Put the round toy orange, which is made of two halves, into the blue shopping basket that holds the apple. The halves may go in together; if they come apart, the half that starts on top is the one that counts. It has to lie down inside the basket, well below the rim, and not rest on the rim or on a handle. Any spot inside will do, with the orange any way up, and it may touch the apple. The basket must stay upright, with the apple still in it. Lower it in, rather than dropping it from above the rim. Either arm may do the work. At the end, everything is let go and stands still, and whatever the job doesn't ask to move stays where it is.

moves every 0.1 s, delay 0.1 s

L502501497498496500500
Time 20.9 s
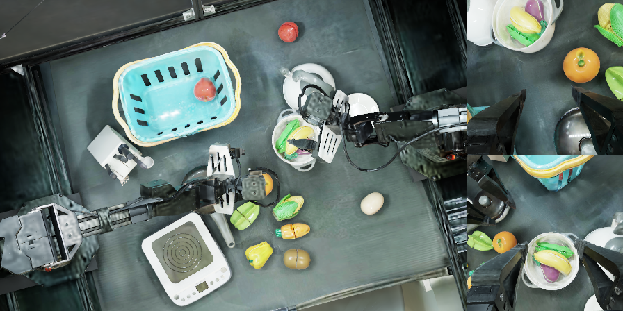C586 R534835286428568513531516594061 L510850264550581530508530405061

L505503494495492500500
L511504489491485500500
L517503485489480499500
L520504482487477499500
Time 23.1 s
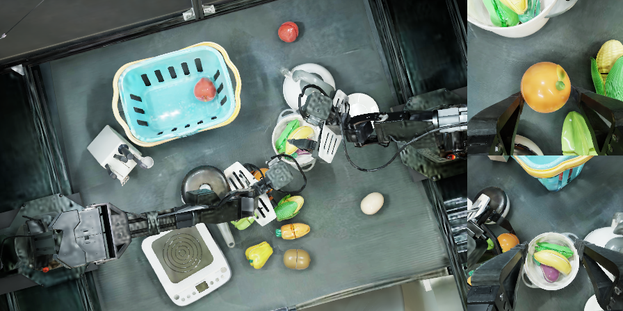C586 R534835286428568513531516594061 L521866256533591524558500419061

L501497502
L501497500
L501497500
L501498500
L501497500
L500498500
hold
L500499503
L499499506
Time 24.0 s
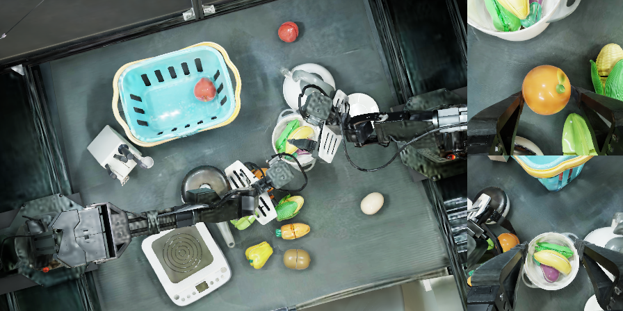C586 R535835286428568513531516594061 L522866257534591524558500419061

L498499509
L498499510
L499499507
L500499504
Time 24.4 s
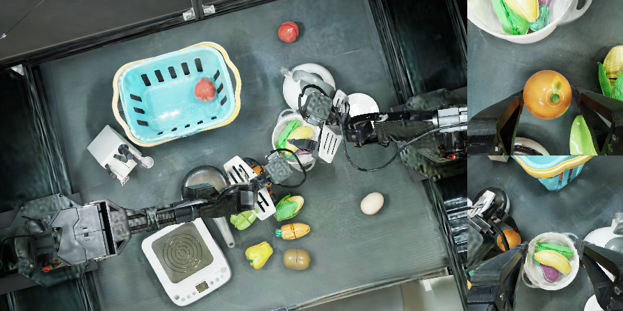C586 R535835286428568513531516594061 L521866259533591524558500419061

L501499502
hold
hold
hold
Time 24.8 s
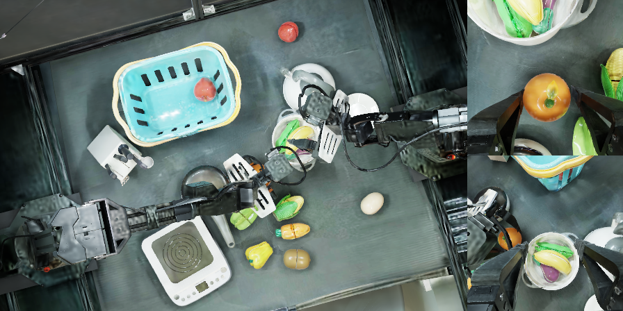C586 R535835286428568513531516594061 L521866260534591524558500419061

hold
L500500500500499499460
L500500500500499500460
L500500499500500500460
L499500499500500500460
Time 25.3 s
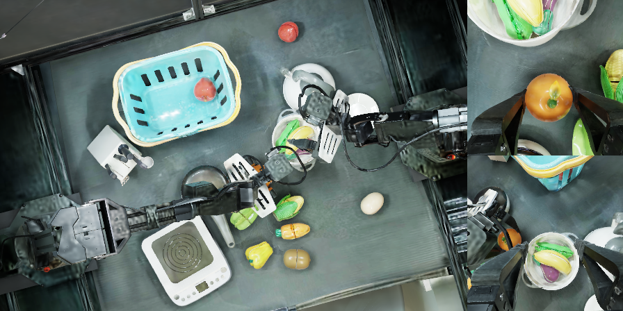C586 R535835286428568513531516594061 L521865260534591524558499419055

L499500500500500500460
L496492501
L492484502
L484469506499498501490
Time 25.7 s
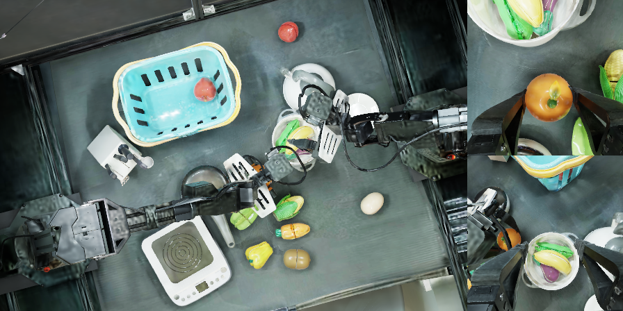C586 R535835286428568513531516594061 L521864260535591524558499419054

L476460510499495502490
L471453513498491504490
L469452513497489505490
L468451516496488505490
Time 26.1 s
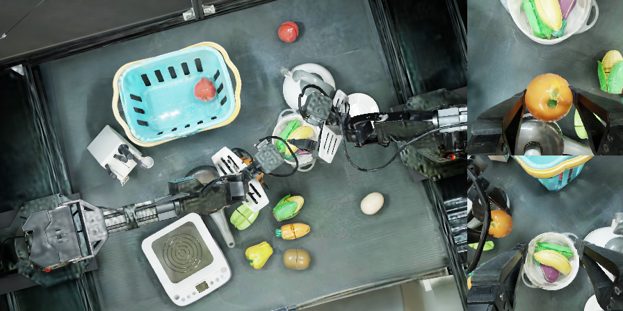C586 R535835286428568513531516594061 L514849264531592525564500423054

L468450519496486505490
L464456526496485505490
L462462530496484505490
L461471536496484505490
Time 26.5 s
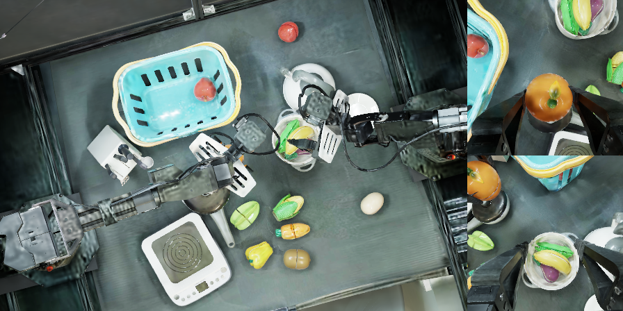C586 R535835286428568513531516594061 L502833272521595525576501435054

L459477540495483506490
L458487543495483506490
L458493544496484506490
L459500546496486505490
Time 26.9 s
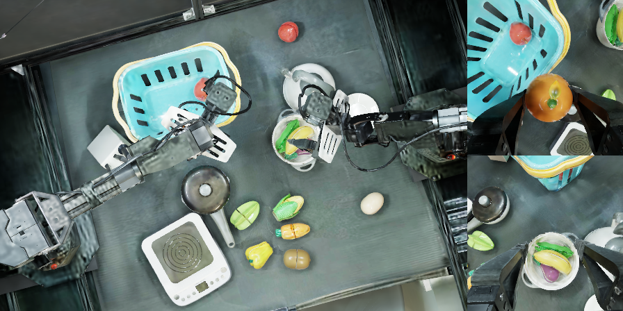C586 R535835286428568513531516594061 L487826287509597523588503452054

L460504546496487505490
L464509542496489505490
L468510538496491505490
L479510527497494504490
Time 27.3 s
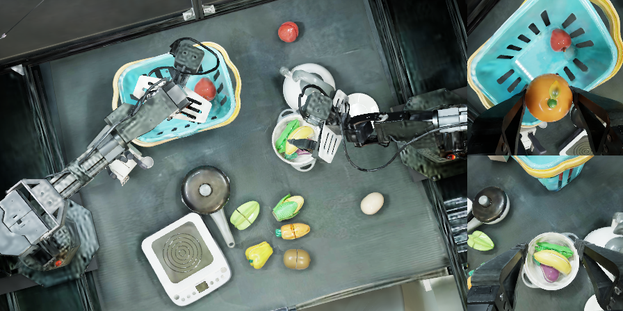C586 R535835286428568513531516594061 L473825303502598521594505466054

L486509518497496503490
L495509508498499502490
L499508504
L500508502
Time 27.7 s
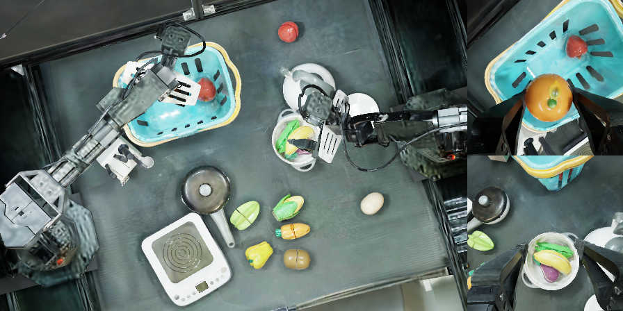C586 R535835286428568513531516594061 L467826308499598520595507471054

L501508501
L501508501
L500505501
L501503501
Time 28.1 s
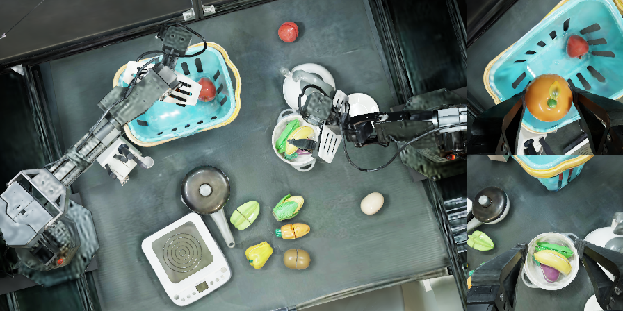C586 R535835286428568513531516594061 L468827308498598519595507470054

hold
hold
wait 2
L500510500
L499520500
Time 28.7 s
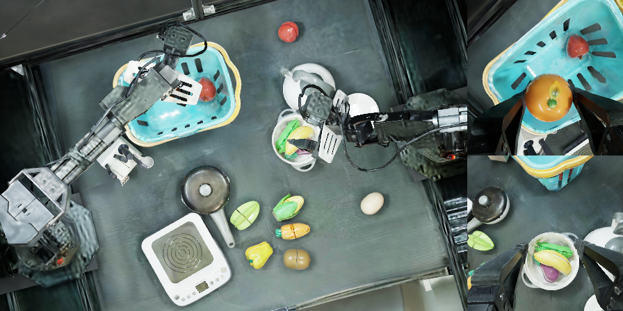C586 R535835286428568513531516594061 L468828309498598519595507470054

L498537499
L496549498
L496555497
L496557498
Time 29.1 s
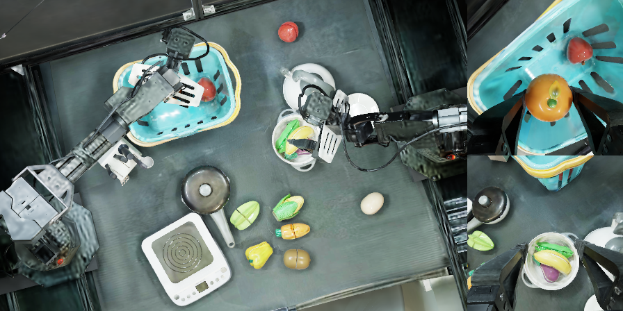C586 R535835286428568513531516594061 L469839310499598519595507469054

L495553497
L495548496
L495538497
L495532497
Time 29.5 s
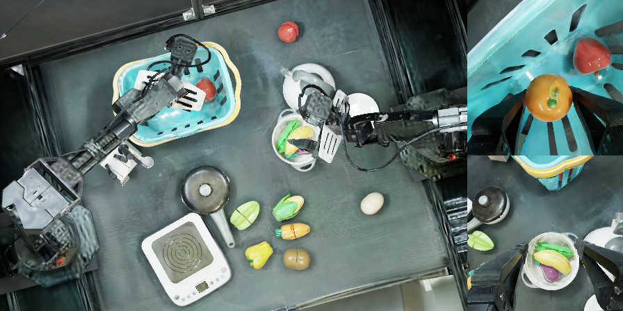C586 R535835286428568513531516594061 L469856310499598519595507469054

L495524496
L494520496
L494514496
L495509495
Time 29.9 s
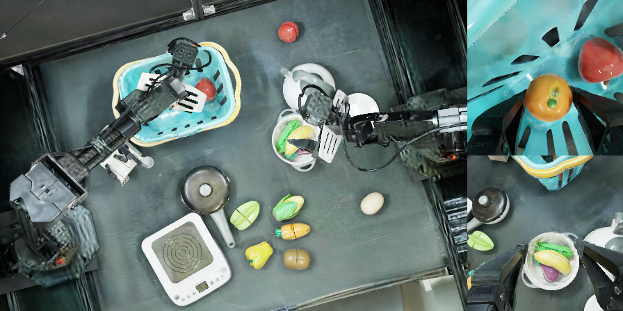C586 R535835286428568513531516594061 L469863310499598520595507469054

L495505495
L495504495
L495504495
L495504495
L496503497
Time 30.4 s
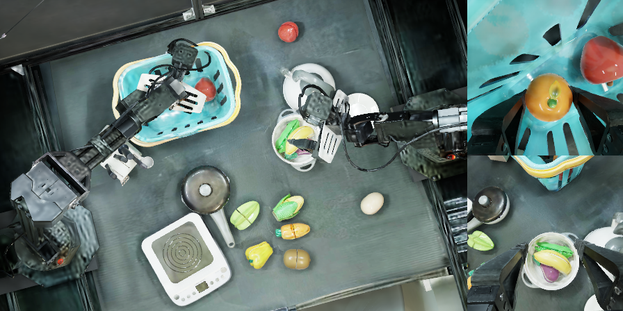C586 R535835286428568513531516594061 L468864310499598519595507470054

L498501498
hold
hold
hold
L500499500500500500514
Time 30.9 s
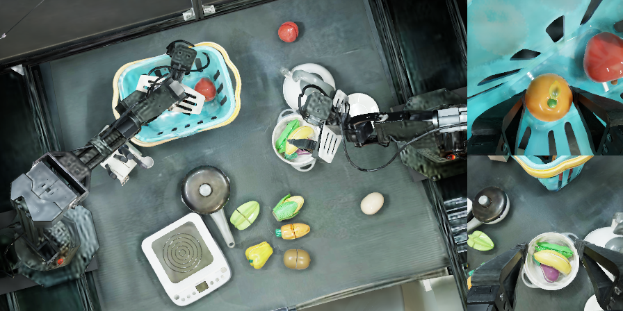C586 R535835286428568513531516594061 L467865309498598518595507470054

L500499500500500500507
L500500500500500500506
hold
hold
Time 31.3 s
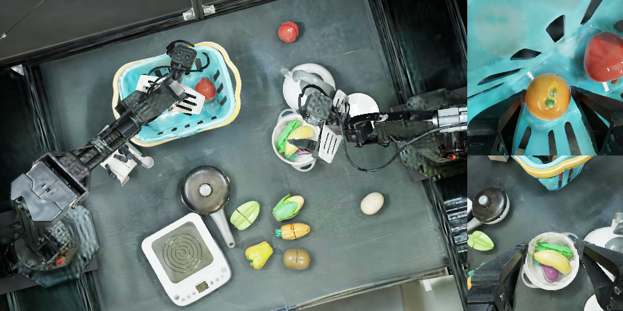C586 R535835286428568513531516594061 L467865309498598518595508470060

hold
L500490500
L500482500
L502464501
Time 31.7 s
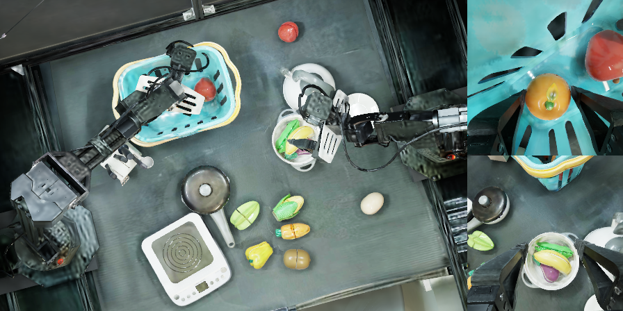C586 R535835286428568513531516594061 L467865308497598517595508470060

L504449503
L506437504502501498500
L506433504502501498500
L506434503502501498500
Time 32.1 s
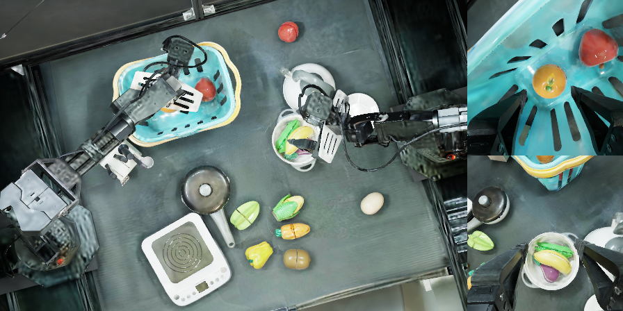C586 R535835286428568513531516594061 L466850308496599516595509471060

L505437502502501497500
L505450501502501497500
L505461502502501498500
L505475502
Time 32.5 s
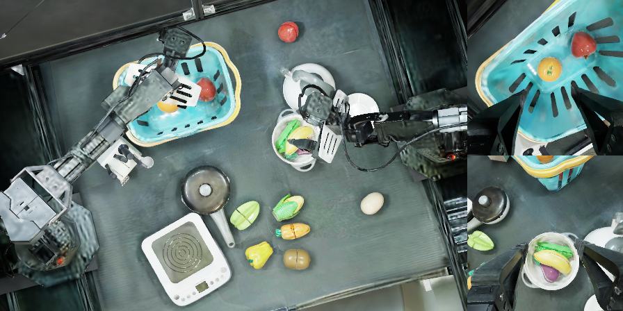C586 R535835286428568513531516594061 L466833308496599516595509471060

L505484502
L505488502502501498500
L505490502502501498500
L505491501502501498500
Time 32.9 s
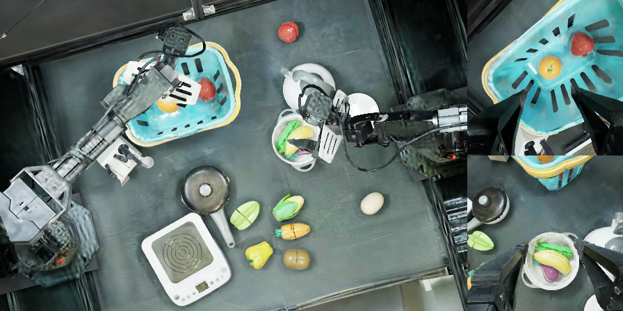C586 R535835286428568513531516594061 L466830308496599516595509471060

L505491502502501497500
L504492501502501498500
L503495501
L502497500
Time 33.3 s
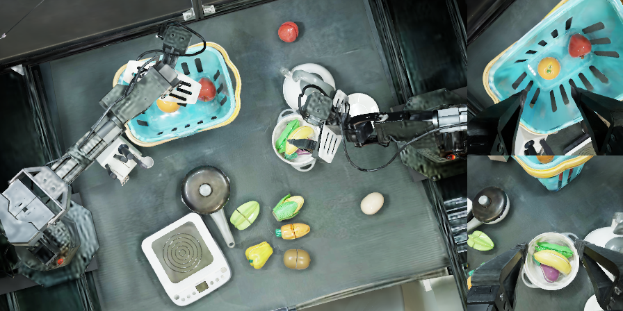C586 R535835286428568513531516594061 L467829309497598517595508471060

hold
hold
hold
hold
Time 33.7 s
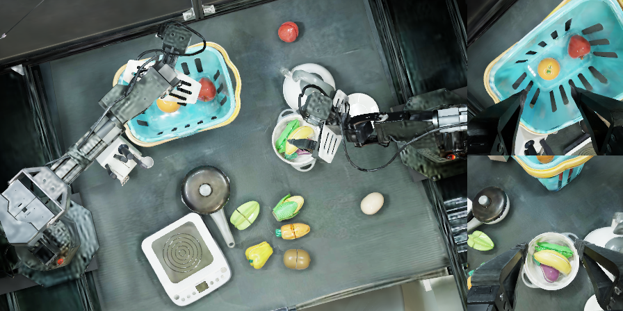C586 R535835286428568513531516594061 L467828309498598518595508471060

hold
hold
hold
hold
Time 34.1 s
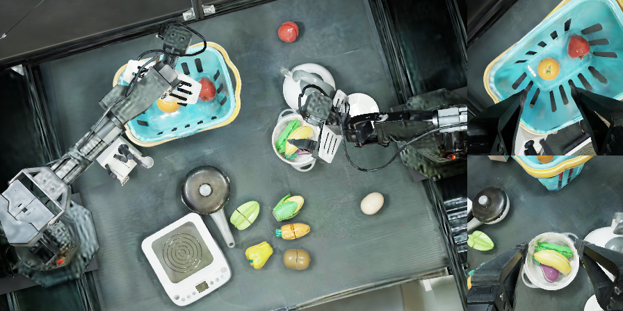C586 R535835286428568513531516594061 L467828309498598518595508470060

hold
hold
hold
hold
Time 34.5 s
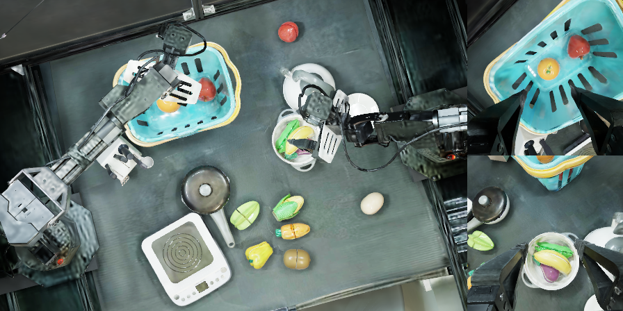C586 R535835286428568513531516594061 L467828309498598518595508470060

hold
hold
hold
hold
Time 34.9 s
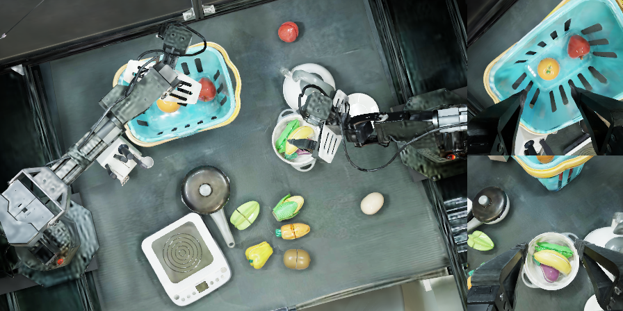C586 R535835286428568513531516594061 L467828309498598518595508470060

done
